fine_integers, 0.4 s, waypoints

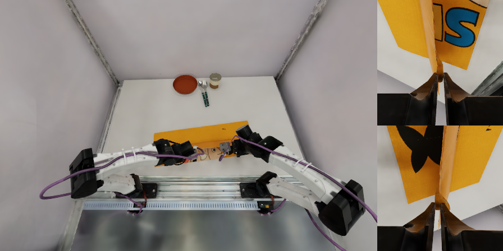R 208 -242 91, 43 9 -90, 89 15 44, 9. L 157 151 97, 42 4 -91, -90 -13 -42, 9. Camera -111 16 854, 49 3 -87, 0 -100 -4
20763,-24192,9093,18166,21497,5182,865,15713,15096,9704,-21037,18384,-4284,873

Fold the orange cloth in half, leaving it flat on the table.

20771,-24589,9251,17964,20985,5453,0,15156,15852,8878,-20969,18226,-4016,0
